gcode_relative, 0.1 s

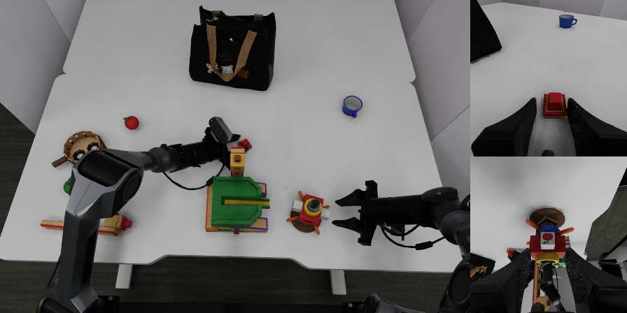R 224 -253 106, 17 62 -77, -96 26 0, 45. L 447 -12 26, 47 -74 -48, -84 -54 0, 40. Camera -3 -9 848, 44 1 -90, 3 -100 0

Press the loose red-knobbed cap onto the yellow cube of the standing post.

T2 G91 G1 X1.4 Y-2.1 Z-1.8 A0.0 B0.0 C0.0 S40.8
